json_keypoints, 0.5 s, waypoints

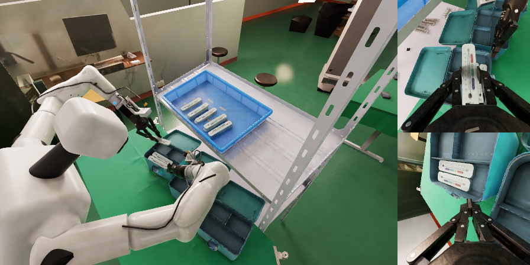R 424 39 142, -9 71 -70, 38 -63 -68, 0. L 461 176 259, 34 -63 -70, -88 -48 1, 30. Camera 178 -517 1047, 44 54 -72, 77 -64 0
{"right": {"points": [434.9, -45.8, 226.2, 420.0, 45.2, 148.8, 427.6, 32.6, 135.2]}, "left": {"points": [421.1, 251.3, 343.9, 439.3, 164.0, 259.8, 483.2, 188.3, 259.1]}}

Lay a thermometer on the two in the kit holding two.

{"right": {"points": [435.4, -47.1, 223.2, 420.9, 43.3, 145.0, 428.4, 30.6, 131.5]}, "left": {"points": [392.6, 223.2, 246.8, 398.1, 138.9, 159.5, 435.2, 150.4, 159.3]}}
